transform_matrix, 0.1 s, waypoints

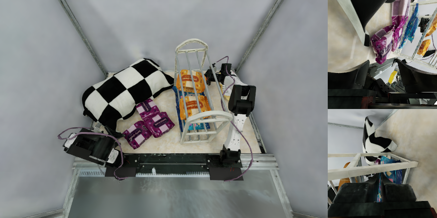R 540 -196 123, 39 88 -27, 3 -31 -95, 4. L 112 311 92, 58 -59 -56, 30 -49 82, 90. Camera -115 17 856, 49 4 -87, 0 -100 -4
right matrix: 0.919 0.025 0.394 0.540 -0.368 -0.309 0.877 -0.196 0.144 -0.951 -0.274 0.123; gripper: 0.004
left matrix: 0.754 0.301 0.584 0.112 0.648 -0.487 -0.586 0.311 0.108 0.820 -0.562 0.092; gripper: 0.090

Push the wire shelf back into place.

right matrix: 0.909 0.017 0.417 0.544 -0.388 -0.331 0.860 -0.200 0.153 -0.943 -0.294 0.120
left matrix: 0.751 0.300 0.588 0.112 0.651 -0.486 -0.583 0.310 0.111 0.821 -0.561 0.092; gripper: 0.091
